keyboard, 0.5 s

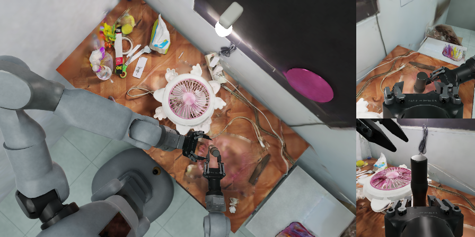R 150 994 -76, 5 41 91, 100 0 -5, 35. L 115 878 -60, 74 64 -21, -26 -2 -97, 69. Camera 1197, 0 100 6, 100 0 0

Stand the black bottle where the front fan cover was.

R> d10 f101 s69 e4 x35 L> a27 r25 w13
